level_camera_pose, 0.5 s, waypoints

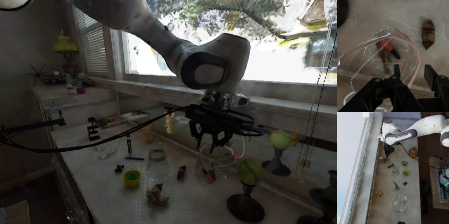R 119 275 500, -11 97 24, -89 -20 41, 41. Camera 396, -1 28 96, 100 2 0
R530569375489597524411480541041

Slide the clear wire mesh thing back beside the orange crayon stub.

R530569375489597524411480541001
